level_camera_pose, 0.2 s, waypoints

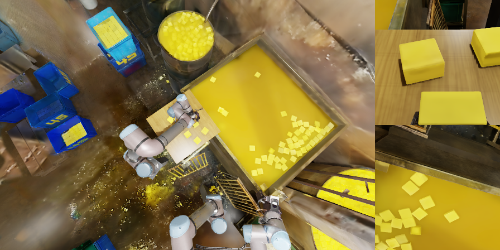R 498 1006 -282, 28 87 40, -81 -1 59, 88. L 71 1330 226, 40 73 -56, -81 -1 -58, 50. Camera 2077, 0 99 16, 100 0 0
R625752180528587540419499559088 L518833306540573444419499442050

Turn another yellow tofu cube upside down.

L518833306521593469419499442066
